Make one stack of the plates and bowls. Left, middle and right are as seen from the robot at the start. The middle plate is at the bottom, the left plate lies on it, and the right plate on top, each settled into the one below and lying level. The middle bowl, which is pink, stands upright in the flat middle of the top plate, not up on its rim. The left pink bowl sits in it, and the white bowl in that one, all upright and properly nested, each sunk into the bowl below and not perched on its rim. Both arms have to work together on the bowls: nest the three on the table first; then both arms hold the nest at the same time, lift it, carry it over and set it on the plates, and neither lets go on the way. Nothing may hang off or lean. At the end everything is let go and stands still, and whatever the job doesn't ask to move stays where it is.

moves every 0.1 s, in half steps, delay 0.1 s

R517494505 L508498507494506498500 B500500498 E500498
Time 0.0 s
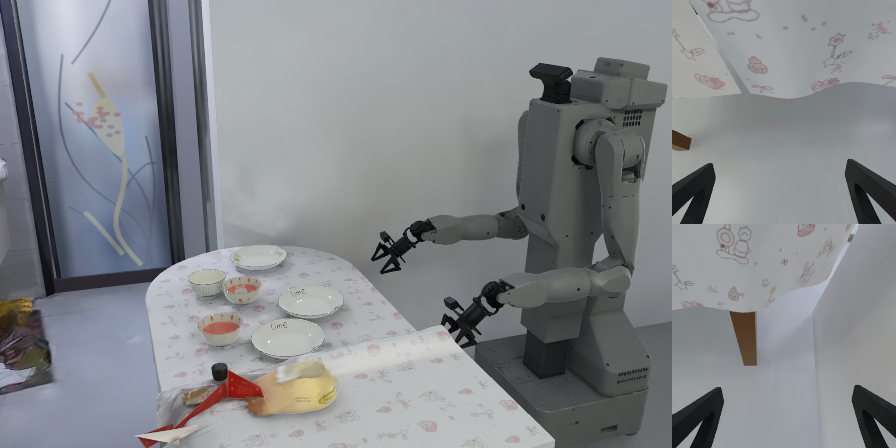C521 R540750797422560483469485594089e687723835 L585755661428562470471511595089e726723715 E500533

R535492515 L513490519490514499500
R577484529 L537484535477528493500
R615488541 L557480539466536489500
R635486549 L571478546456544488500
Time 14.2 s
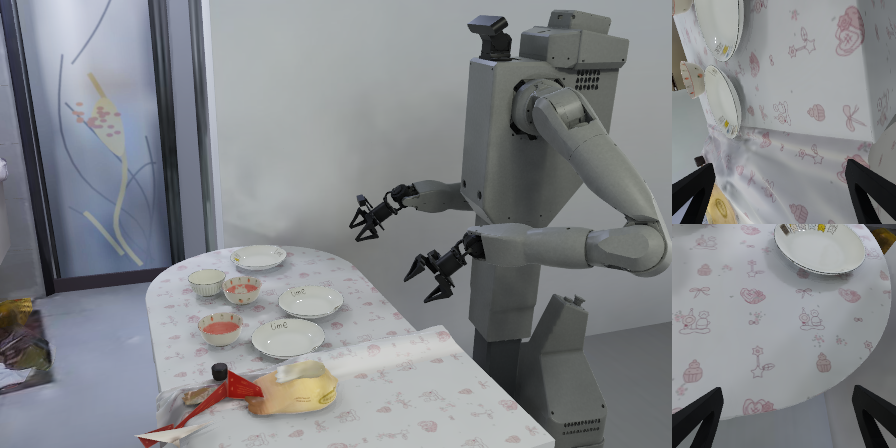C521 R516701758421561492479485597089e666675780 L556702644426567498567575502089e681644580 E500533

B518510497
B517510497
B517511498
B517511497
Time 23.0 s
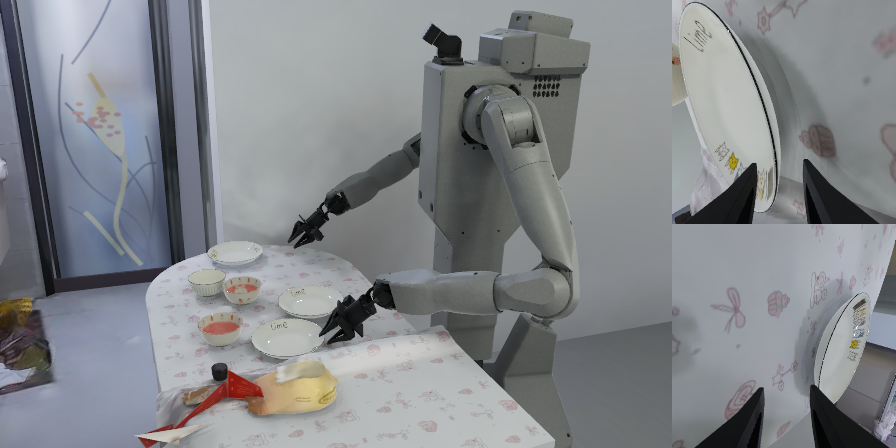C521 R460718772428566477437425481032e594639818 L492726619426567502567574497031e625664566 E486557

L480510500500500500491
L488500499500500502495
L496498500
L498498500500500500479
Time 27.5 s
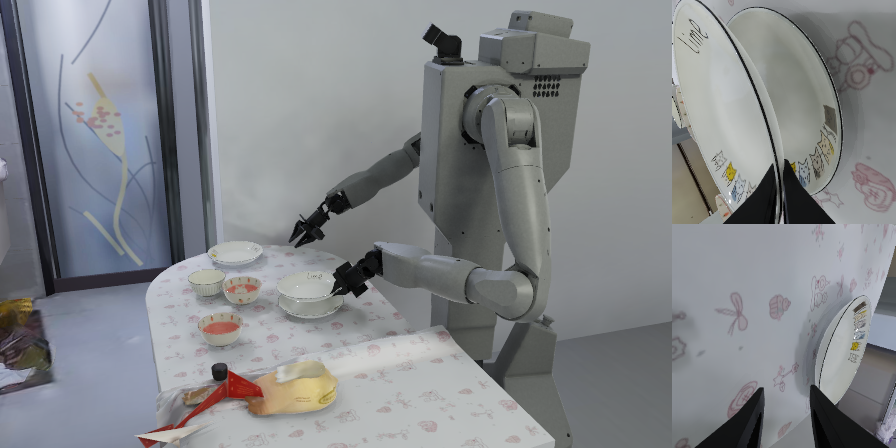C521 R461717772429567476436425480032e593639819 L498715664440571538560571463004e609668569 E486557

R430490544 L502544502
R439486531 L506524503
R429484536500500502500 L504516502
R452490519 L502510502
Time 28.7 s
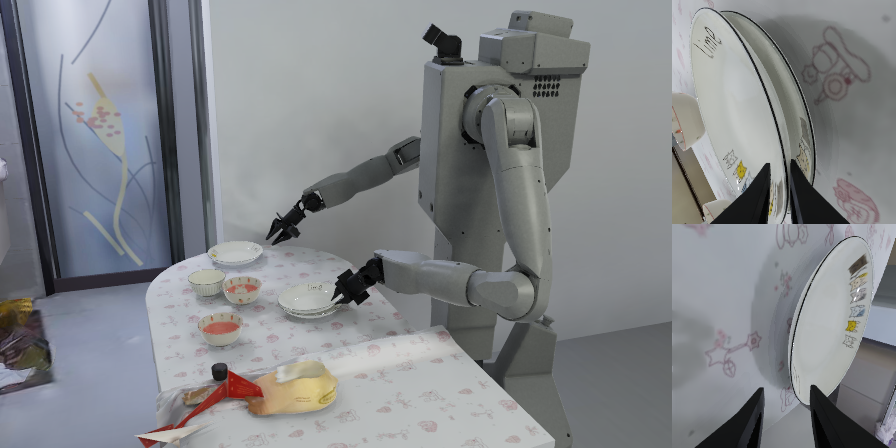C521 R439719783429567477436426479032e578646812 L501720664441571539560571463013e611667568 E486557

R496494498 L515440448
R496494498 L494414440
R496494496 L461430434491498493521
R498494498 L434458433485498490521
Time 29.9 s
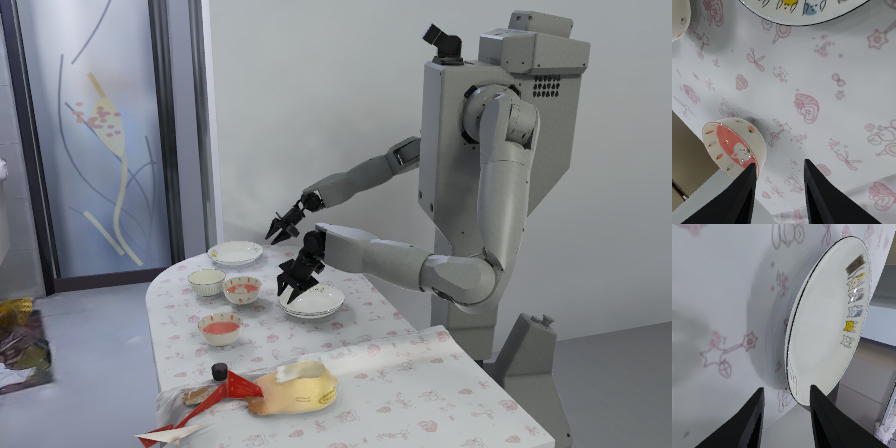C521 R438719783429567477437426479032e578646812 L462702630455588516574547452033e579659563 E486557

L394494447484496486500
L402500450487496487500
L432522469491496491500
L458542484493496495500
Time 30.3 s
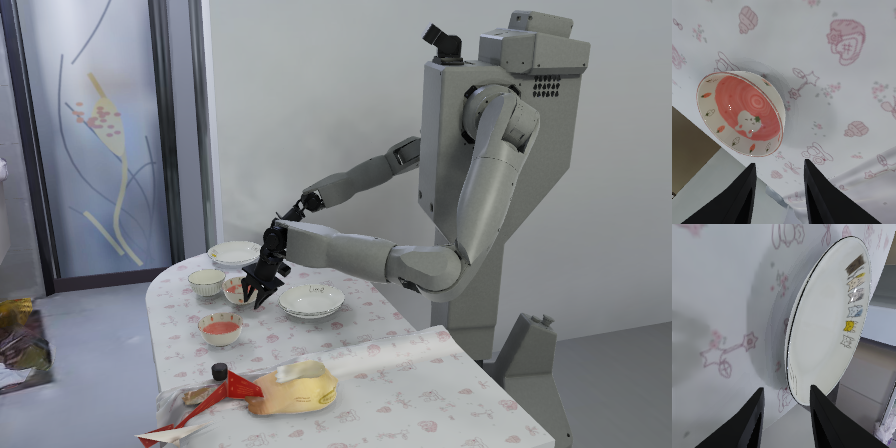C521 R438719783429567477437426479032e578646812 L442701621461592507579537450033e562655570 E486557

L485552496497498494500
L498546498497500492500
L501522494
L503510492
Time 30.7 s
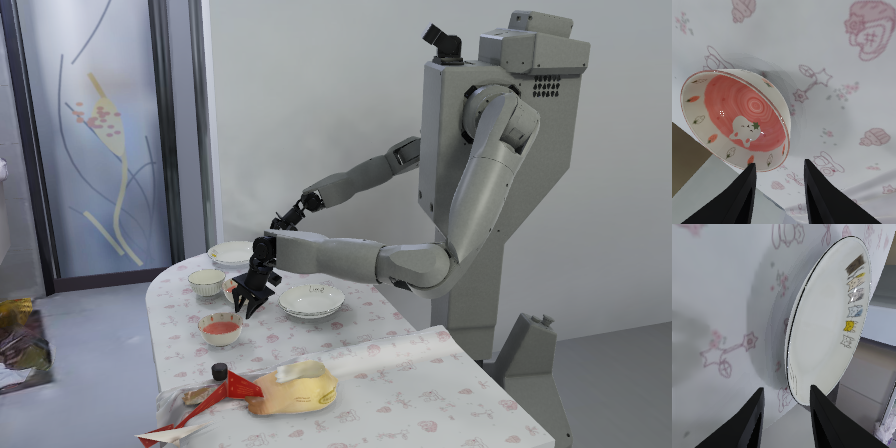C521 R438719783429567477437426479032e578646812 L437709621463593505579534450033e557656574 E486557

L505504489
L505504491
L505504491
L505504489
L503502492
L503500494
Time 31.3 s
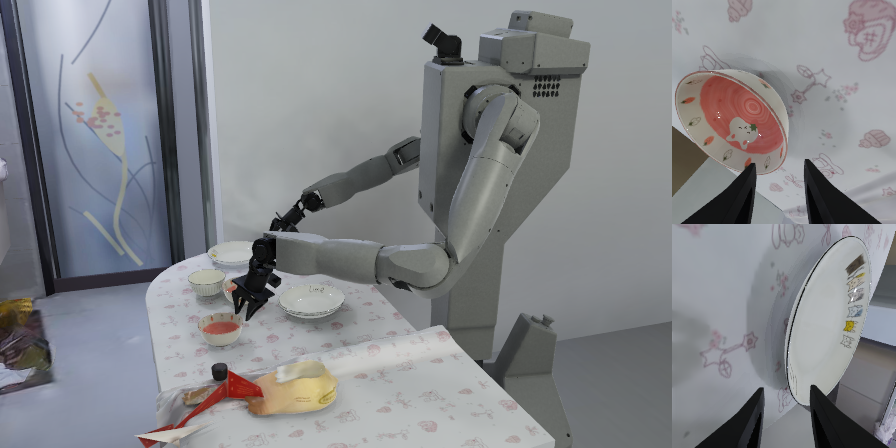C521 R438719783429567477437426479032e578646812 L437710621464593505580534450033e557656575 E486557

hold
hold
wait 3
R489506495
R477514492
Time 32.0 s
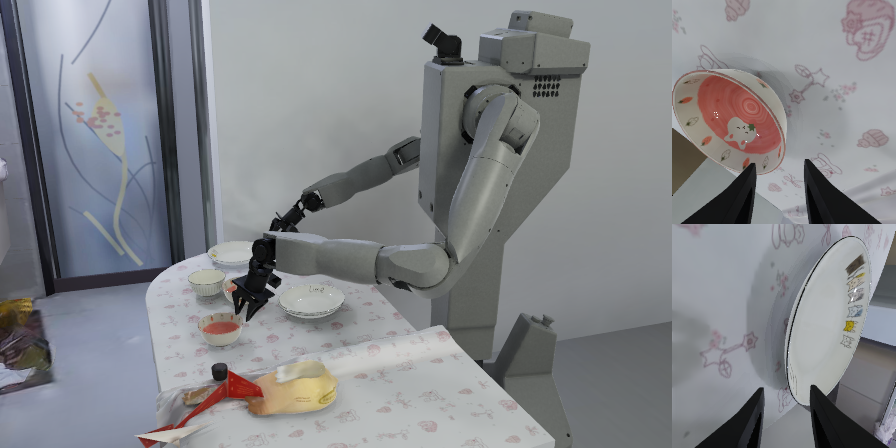C521 R438719783429567477436426479032e577646811 L438710621464593505580533450033e557656575 E486557

R466520486498502500500
R458518482
R458518486
R462518488
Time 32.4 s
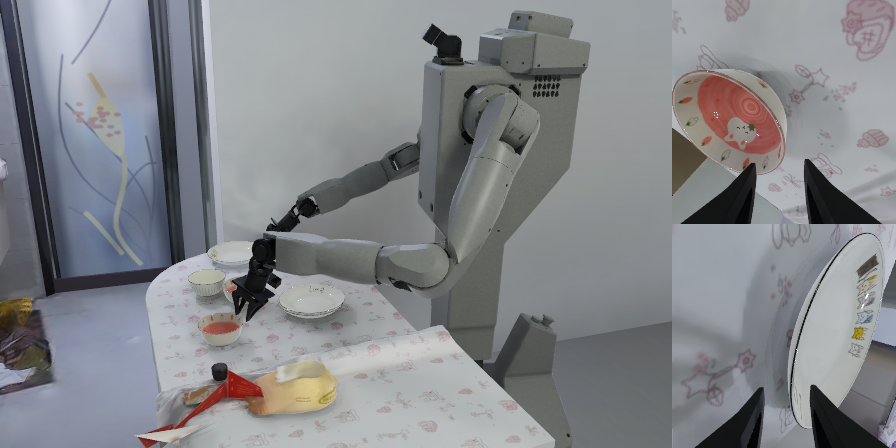C521 R433725781429567477436426480032e573650806 L438710621464593505580533450033e557656575 E486557

R471512493498500502491
R479506494498500502491
R488500497500500500495
R494498499
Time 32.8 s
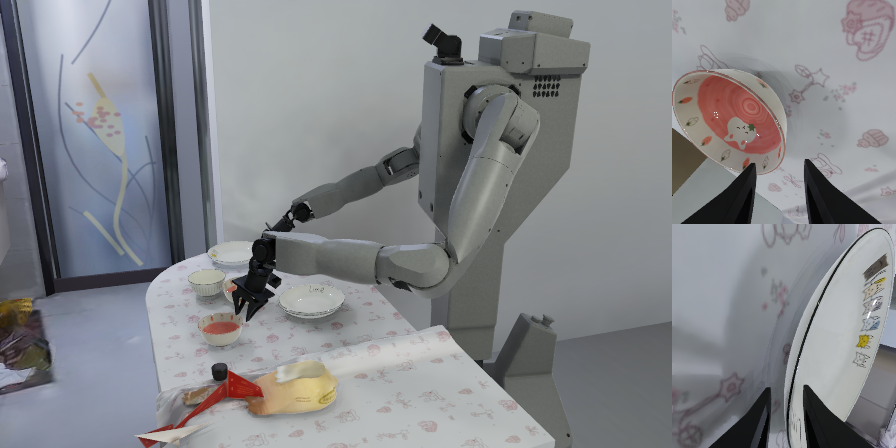C521 R429728779429567477436426480022e569653802 L438710621464593505580533450033e557656575 E486557

R496494500500500500479
R498496502500500500479
R498496502500500502491
R498496500
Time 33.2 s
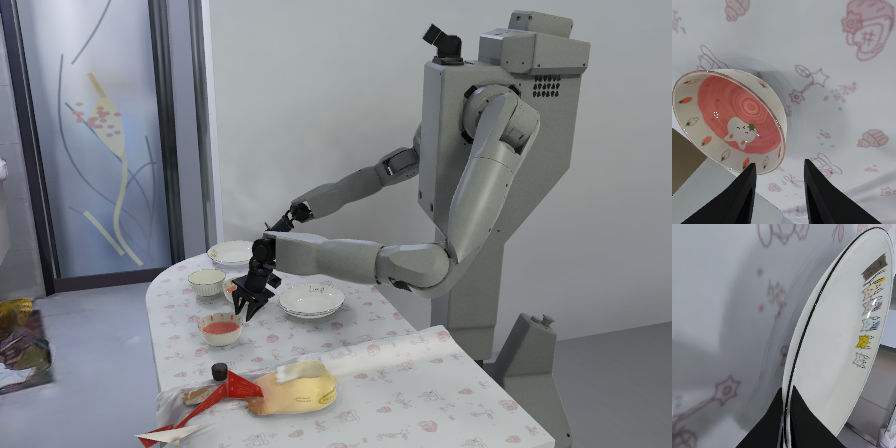C521 R428728779429567477436426480004e568654802 L438710621464593505580533450033e557656575 E486557

L498496500
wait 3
R502484500
R502470500
R514452480
R522438463
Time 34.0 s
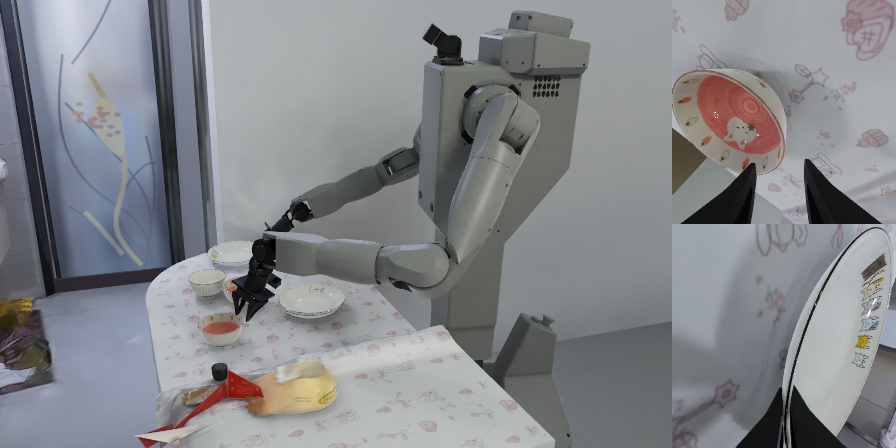C521 R428728778430568478436426480004e568654802 L438710621464593505580533450033e557656575 E486557

R533420448
R538412438
R538406425497498506497
R542412425497498506497
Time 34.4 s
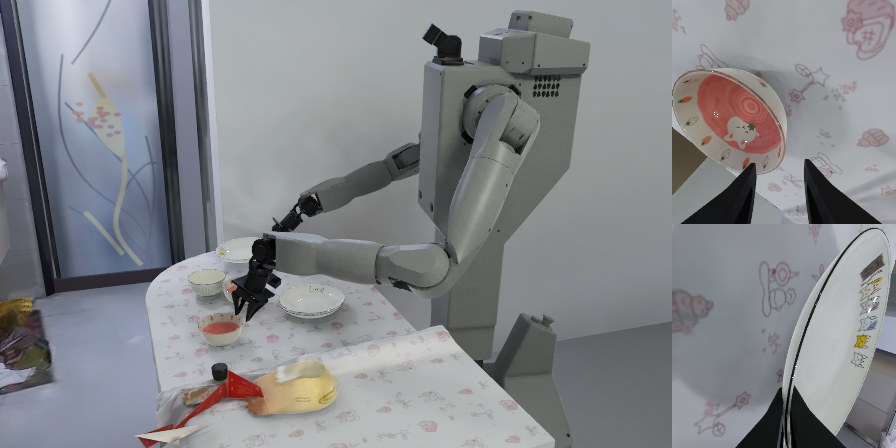C521 R439718766432570478433428480004e577650807 L437710621464593505580533450033e557656575 E486557

R552432420499494506497
R559450413499492506497
R564468407498490504497
R566478400496490504497
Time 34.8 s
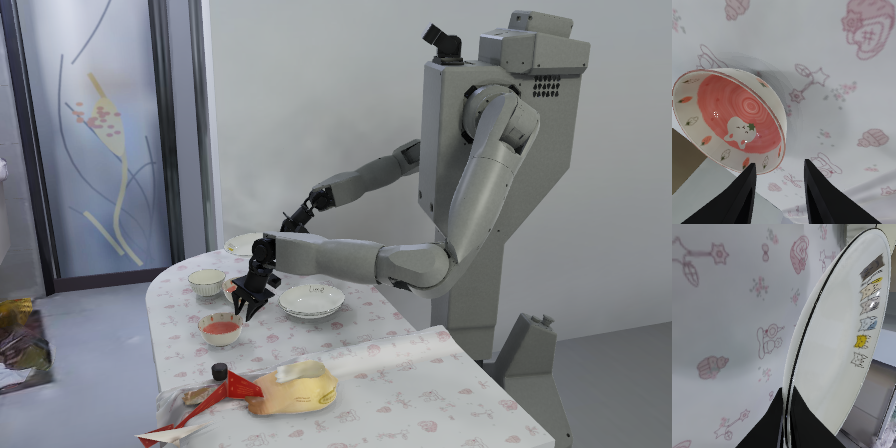C521 R449709753432569476434428479004e582648811 L437710620464593505580533450033e557656575 E486557

R565480398496490504497
R564476401497490506497
R563474397497488506497
R565476394497488506497
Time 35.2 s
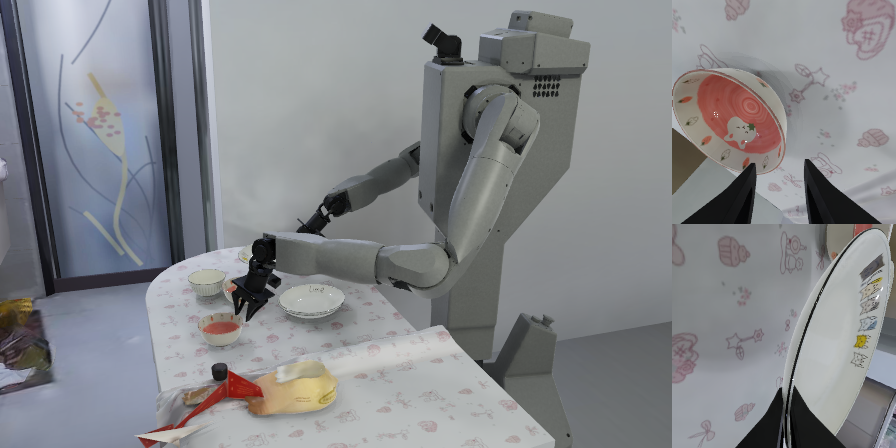C521 R465709733434569471436428473004e588649810 L437710620464593505580533450033e557656575 E486557

R563476397497490506497
R563474397495490507497
R563474395495490507497
R561472397495490507497
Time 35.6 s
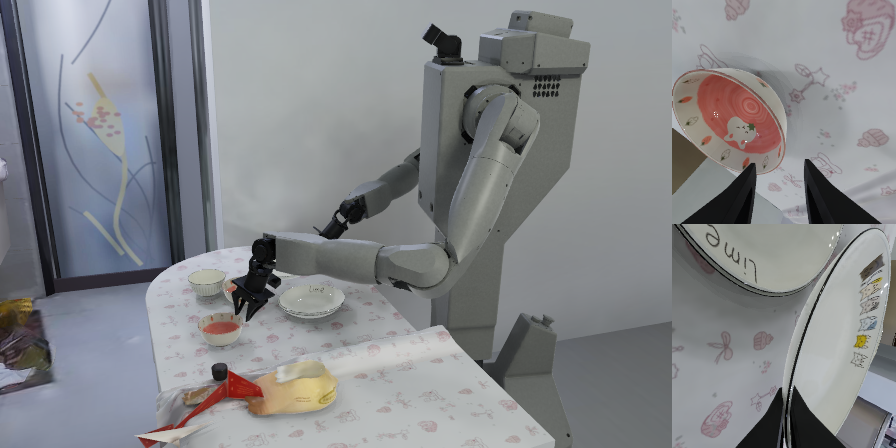C521 R480709713436569466438428468004e591653806 L437710620464593505580533450033e557656575 E486557

R559474399494492505497
R556470399495492507497
R543468413495492507497
R532466424495492509497
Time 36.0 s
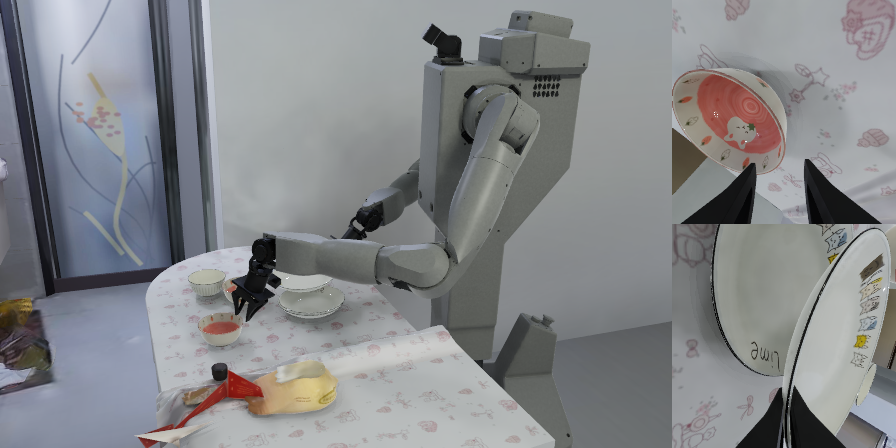C521 R494710697439570463440429465004e594658801 L437710620464593505580533450033e557656575 E486557

R513466450495496509497
R502468466495498507497
R494470483497500506497
R489472489497500508497
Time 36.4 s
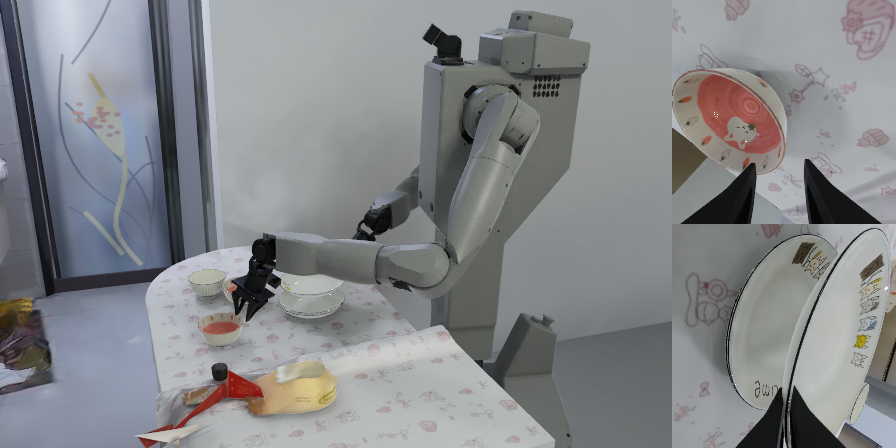C521 R501709687441570460441428463004e595661797 L437710620464593505580533450033e557656575 E486557

R489472491497500508497
R489472491495500507497
R489472491495500507497
R489472491495500507497
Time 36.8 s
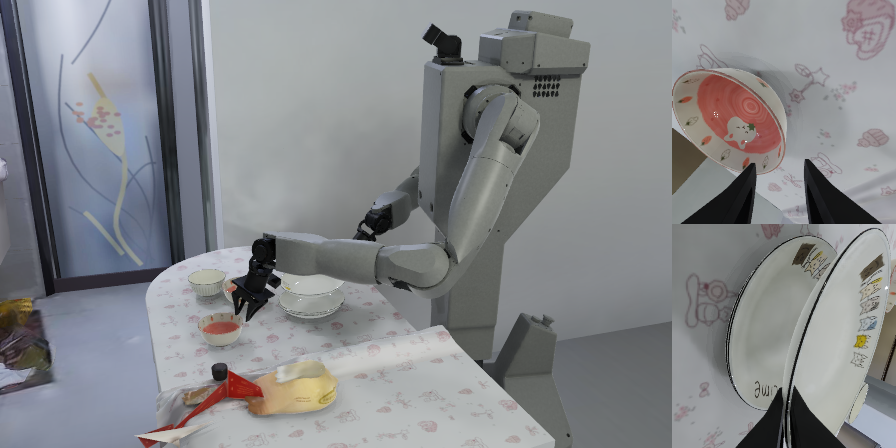C521 R501709686440569460442428463004e595661797 L437710620464593505580533450033e557656575 E486557

R491478495
R494486497
R496492498
R498494500
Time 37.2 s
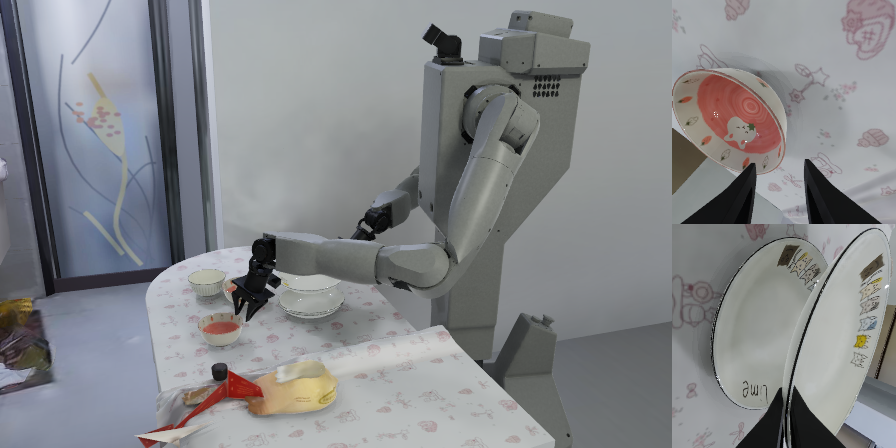C521 R500706686438567459443426464004e595662797 L437710620464593505580533450033e557656575 E486557

R500496500
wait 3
R500514500502500496497
R500530498503500492497
R500550498505500489497
R500558496503500490497
R500554496501500494497 L493512495
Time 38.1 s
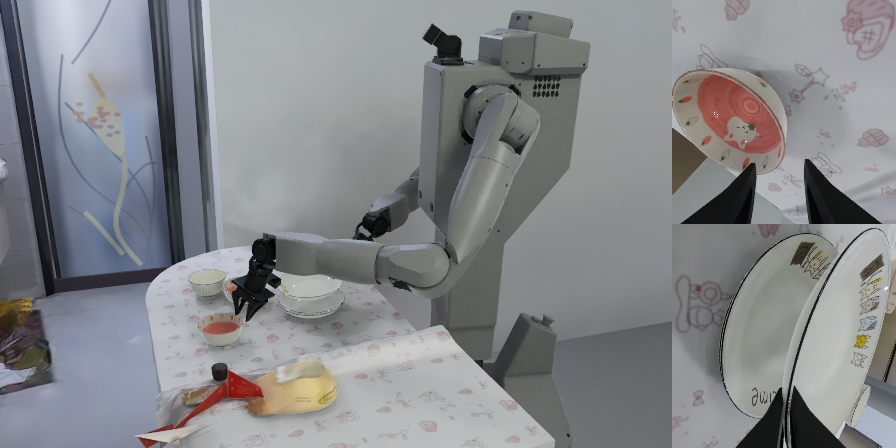C521 R499712685441570460440429463004e595663795 L437710620464593505580533450033e557656575 E486557

R500546498 L487526487
R500532498 L483540490
R502524500 L482546504
R502512500 L485536514
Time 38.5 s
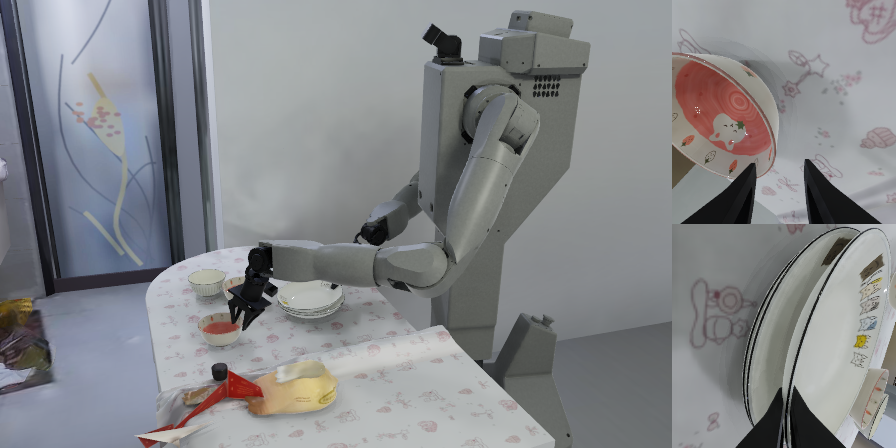C521 R499720685442571460439430463004e595665792 L435716617464593504580533450033e556656576 E486557

R504506500 L489524513
R504504500502500498514 L493506507
R504504502502500498509 L496498502
R504504502500500498507 L498496500
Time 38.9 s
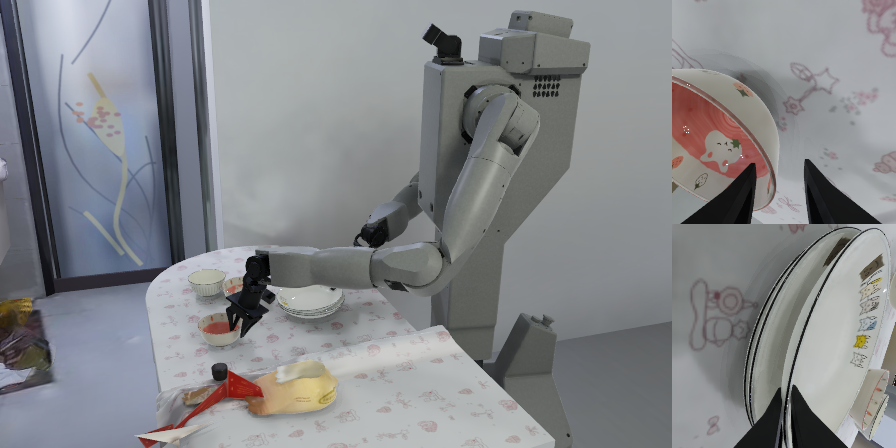C521 R499721685441571460440429463009e595665792 L433721618465594504580532450033e554657579 E486557

R504506502 L500496502
R504504502 L500496502
R504502502
R524492514 L500496500502500502468
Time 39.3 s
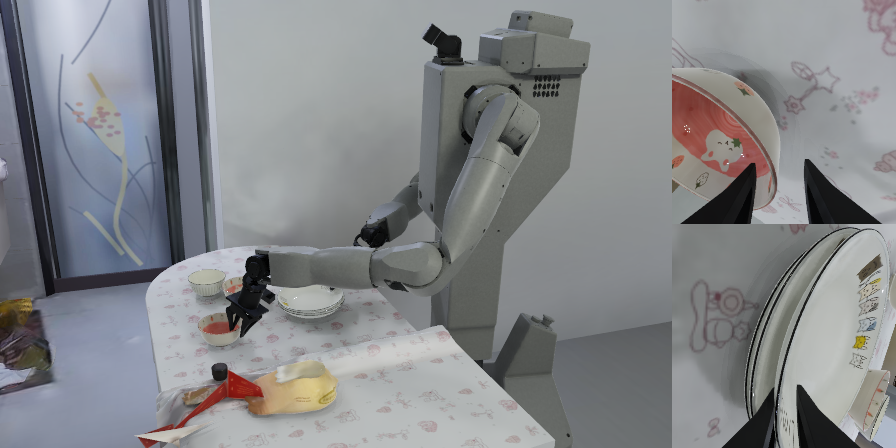C521 R499721685442571460440429463013e596665792 L433721618465593504580532450033e554657579 E486557

R543482528 L500498502502500502468
R544462535 L502498500500500500482
R537460546
R506430552504498498500 L500484500
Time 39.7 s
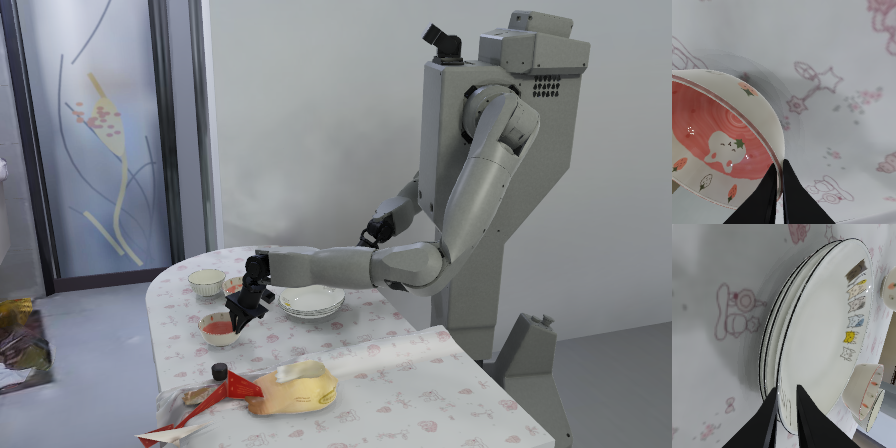C521 R505716688441570459440429464013e598661797 L433721619464593504580533450004e554657579 E486557

R486412558506496497500 L500472502
R442432555512488499520 L500450514
R418468543516480496520 L495432525
R429488532512488497513 L490446517
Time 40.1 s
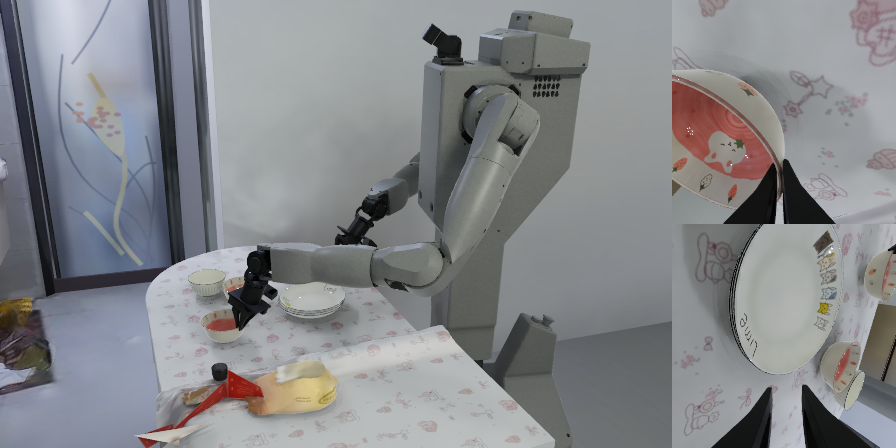C521 R499702697445572458442431458026e594653807 L435717621466594504580531449004e554657579 E486557

R428492524510488499500 L490436533
R450502518510488495500 L497454525
R434510525513486493500 L497434543
R438500523512490497500 L493450529
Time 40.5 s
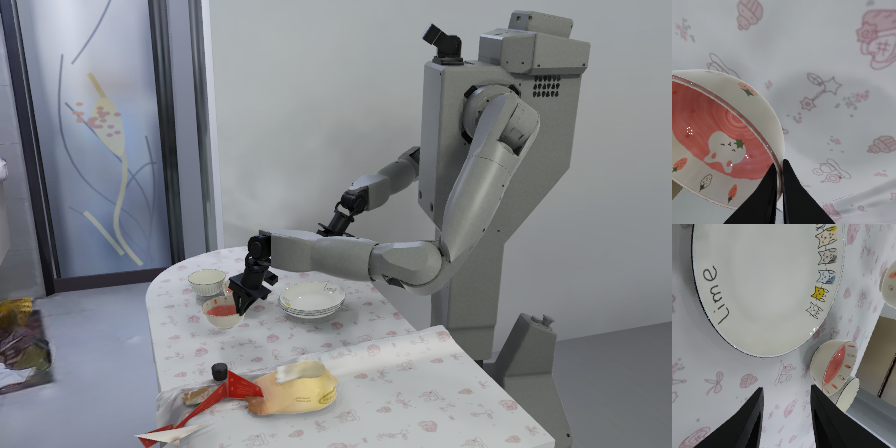C521 R486701700450576457445435448033e582652807 L435709625466594503581531449004e553656578 E486557

R420496527512488499500 L494444553502504504497
R438496521510488497500 L492462539
R422496527514488497500 L494452559502506504497
R440496519512488497500 L494464541
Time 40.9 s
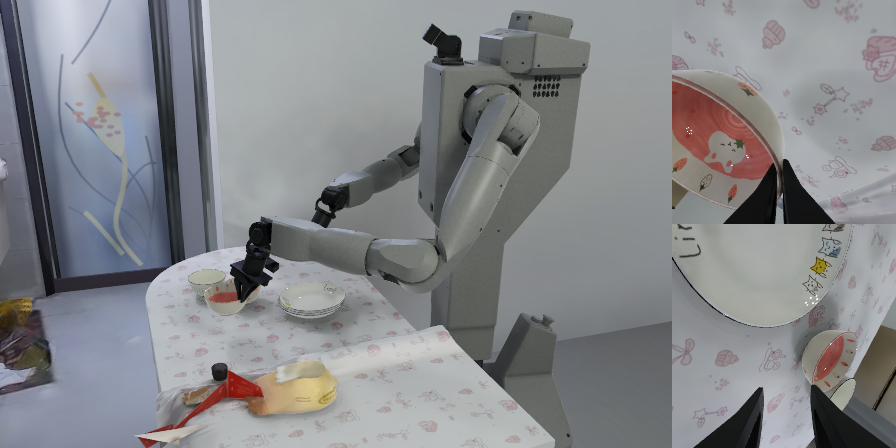C521 R473701705455579459450439439033e572652805 L436702631466594504580531448004e551655580 E486557

R422496523512488497500 L496470571502512504497
R437496517508488497500 L494480553502510504497
R424498520512488497500 L496482579502516502497
R442498518510488495500 L498484555502510502497
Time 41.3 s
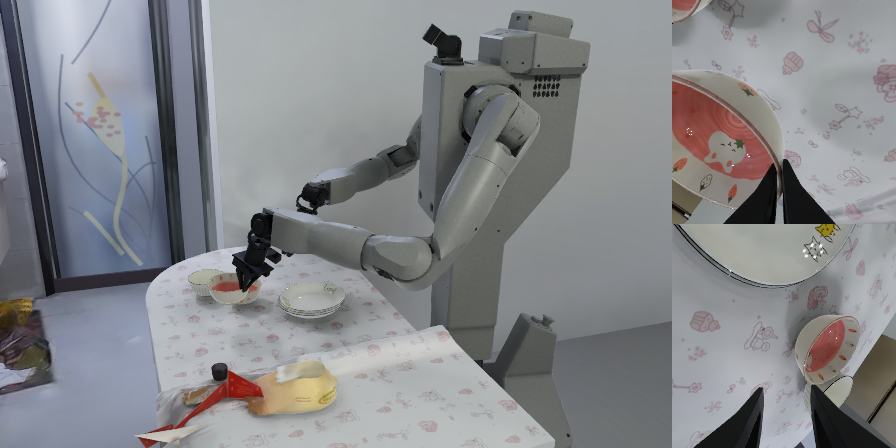C521 R460700708460583460455445430033e562651802 L436700641466594506577531444004e548655584 E486557

R422494521512488497500 L494482575502514504497
R437494517510488497500 L493484551500510504497
R422494523512488497500 L494486575500516502497
R440494519510488497500 L494486555502512502497
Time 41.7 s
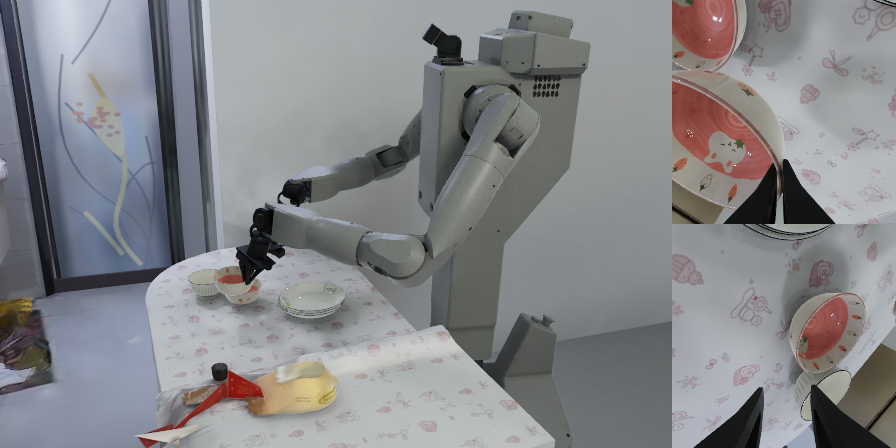C521 R448700711465586462460449423033e553650798 L437699651467594509572531438004e546656588 E486557

R424496522512488497500 L494482575502514504497
R439494517510488497500 L495486549502510504497
R408494526514484496500 L495486567502514502497
R386492529518476496500 L496486577502516502497
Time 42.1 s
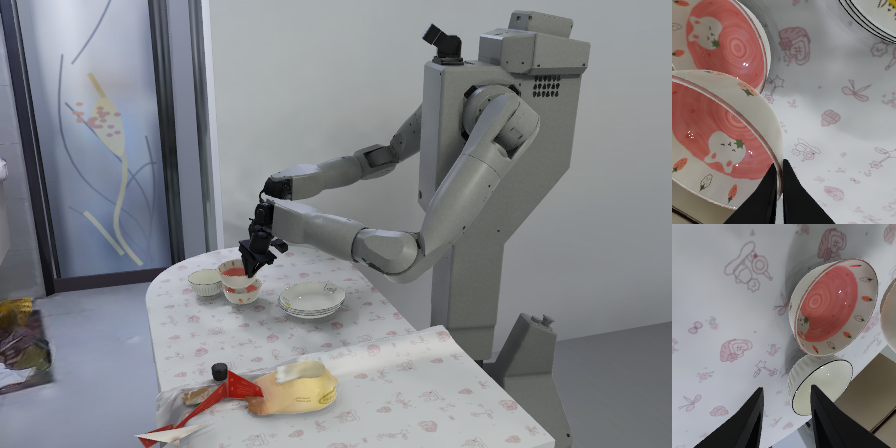C521 R434700714472589464469456416033e541648791 L437699664468594512566532432004e543656595 E486557

R357490538522474496500e377446427 L495484585502516502497
R353484532520474496500e370432420 L495482567502512504497
R347488535521472494500e363418406 L495484545502508504497
R369510530519478494500e379426407 L494486519
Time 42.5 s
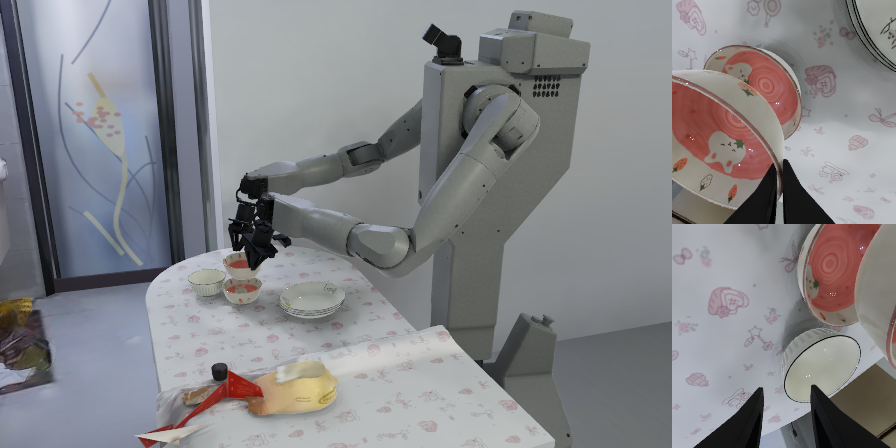C521 R418701718478592469480464409033e527643782 L438699678469594516559532426004e540655601 E486557

R390530520516482496500e395432409 L492488505
R419534511512488497500e419444424 L494490499
R444534504510494497500e443458442 L494490499
R468514505e468474467 L494490501
